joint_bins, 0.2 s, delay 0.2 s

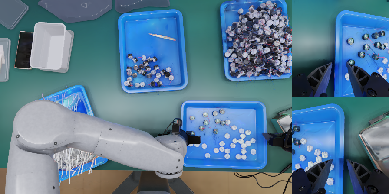R joints -54 11 5 -102 96 31 12, 231 -425 47, 18 25 -95, -2 -97 -26, 29. L joints 14 -78 27 -112 -153 -22 55, 233 -108 48, 17 -26 -95, -2 -96 26, 30. Camera 301 0 851, 9 4 -100, 0 -100 -4

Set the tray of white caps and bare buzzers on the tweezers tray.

128 127 127 128 128 127 127 89 129 127 129 130 128 128 127 91
